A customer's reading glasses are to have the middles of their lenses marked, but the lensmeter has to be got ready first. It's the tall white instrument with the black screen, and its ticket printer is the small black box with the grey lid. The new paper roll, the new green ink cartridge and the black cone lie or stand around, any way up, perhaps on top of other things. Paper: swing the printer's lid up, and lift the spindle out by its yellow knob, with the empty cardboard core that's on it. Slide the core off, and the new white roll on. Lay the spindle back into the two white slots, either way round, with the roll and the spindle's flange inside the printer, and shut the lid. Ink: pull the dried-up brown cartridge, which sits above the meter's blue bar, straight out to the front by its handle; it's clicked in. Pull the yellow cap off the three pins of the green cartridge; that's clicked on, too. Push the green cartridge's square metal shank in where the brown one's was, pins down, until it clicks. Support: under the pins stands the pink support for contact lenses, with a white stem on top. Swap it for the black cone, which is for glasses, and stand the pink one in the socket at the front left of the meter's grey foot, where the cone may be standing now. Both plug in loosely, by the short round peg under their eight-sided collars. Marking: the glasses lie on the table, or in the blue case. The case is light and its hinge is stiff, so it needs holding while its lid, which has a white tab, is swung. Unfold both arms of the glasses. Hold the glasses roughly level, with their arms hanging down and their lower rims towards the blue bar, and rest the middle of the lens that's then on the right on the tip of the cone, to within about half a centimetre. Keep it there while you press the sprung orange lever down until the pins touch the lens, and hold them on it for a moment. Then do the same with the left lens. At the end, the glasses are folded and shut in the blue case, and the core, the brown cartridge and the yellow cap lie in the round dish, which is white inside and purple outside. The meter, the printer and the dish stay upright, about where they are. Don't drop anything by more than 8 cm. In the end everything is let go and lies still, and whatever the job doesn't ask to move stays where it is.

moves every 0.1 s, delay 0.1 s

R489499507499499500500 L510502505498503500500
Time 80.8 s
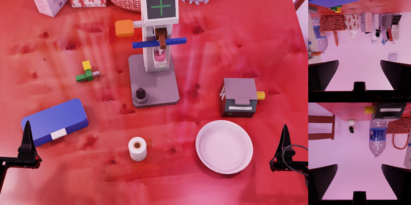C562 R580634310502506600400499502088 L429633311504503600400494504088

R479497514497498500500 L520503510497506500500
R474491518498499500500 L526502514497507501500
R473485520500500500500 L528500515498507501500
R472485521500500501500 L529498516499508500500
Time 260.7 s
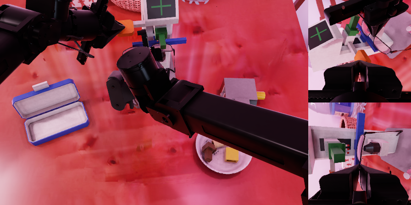C562 R497634356491541591513591460002 L486619362562558554458582460000

R498494500 L501492502503500499500
R498494500 L501493502
R498494500 L501495501
R498494500 L501496501
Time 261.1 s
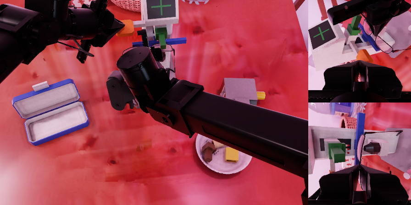C562 R497634356491541591513591461002 L486618362562557555458582462000

R498494500 L501496501
R498495500 L501497501
R498496500 L501497501
R498496500 L501497501
R498496500 L500498501
R498496501
R499496501
R499496501 L500498501
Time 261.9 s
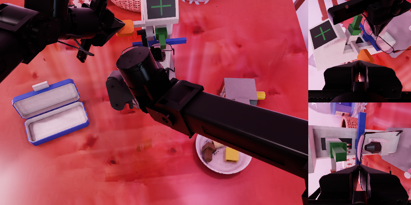C562 R496633356491540591513591461002 L486618362562556555458583462000

R499497500 L501498501
R499497500
R499497500
R499497500
R499497500
R499498501
R499498501
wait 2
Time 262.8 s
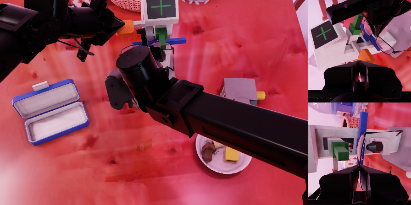C562 R496632356490540591513592462002 L486617363562556555459583463000

hold
R501500491499500501499
R503499482499500503499
R513501482499500504499
R522503489499501504499
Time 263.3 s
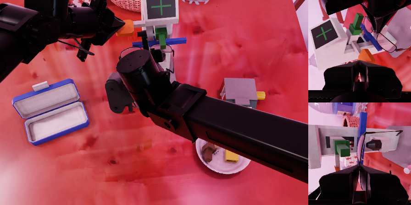C562 R497631351489539591511592462002 L486617363562556555459583463000

R529503499499501504499
R530503503499500505499
R519503503499499503499
R511503501
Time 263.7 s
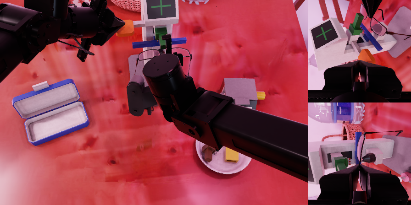C562 R508631352490539592505592462002 L486617363562556555459583463000

R509504500499498501499
R512504501
R513503502499499502499
R508504506499499503499
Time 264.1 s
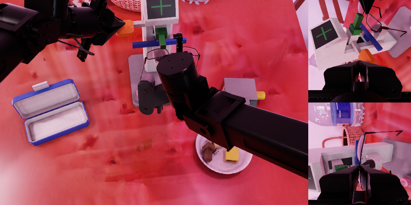C562 R512631352488539591504592461002 L486617363562556555459583463000

R503506509498499503499
R501507509498499503499
R499506506499499503499
R498504506499499503499
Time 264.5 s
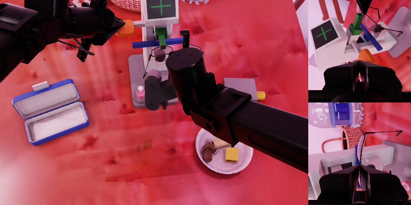C562 R514632355487539591502592461002 L486617363562556555459583463000

R497504507499499503499
R498505508499499503499
R498505508499499503499
R497504506499500503499
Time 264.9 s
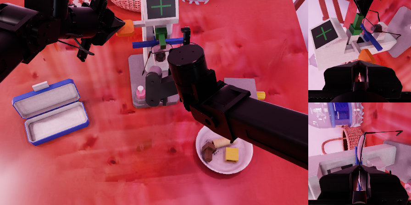C562 R514632358486539591500592461002 L486617363562556555459583463000

R497503504
R498503501
R499503500
R499503500
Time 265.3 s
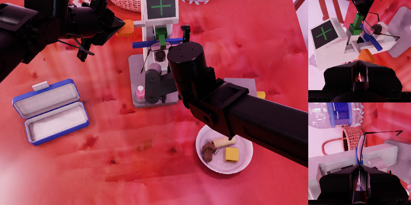C562 R513632358486539591498592461002 L486617363562556555459583463000

R499503500
R499503500
R499503500
R499502500
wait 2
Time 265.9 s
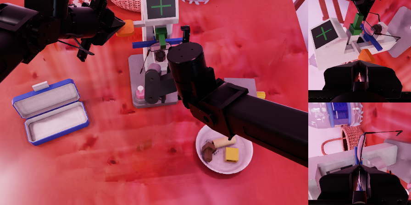C562 R513633358485539591498592460002 L486617363562556555459583463000

R500505500500499500499
R500509500
R501510500500498499499 L500510500
R501510500 L500518500
R501506500 L499517499
